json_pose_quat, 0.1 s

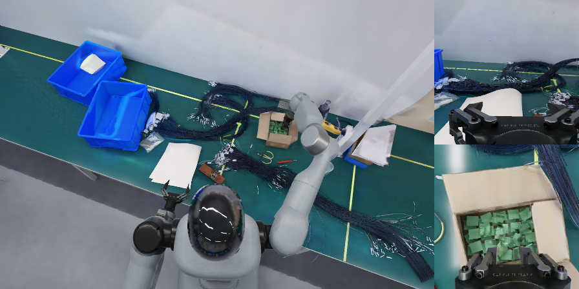R 674 -359 121, 17 6 -98, 93 -33 14, 33. L 306 208 168, 95 -18 -24, -18 -98 1, 102. Camera -119 -12 1398, 46 2 -89, 3 -100 -1
{"right": {"position": [0.674, -0.359, 0.121], "rotation": [0.026, 0.811, 0.577, 0.088], "gripper": 0.033}, "left": {"position": [0.306, 0.208, 0.168], "rotation": [0.059, 0.785, -0.068, 0.613], "gripper": 0.102}}

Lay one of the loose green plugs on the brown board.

{"right": {"position": [0.679, -0.340, 0.100], "rotation": [0.004, 0.818, 0.569, 0.080], "gripper": 0.034}}
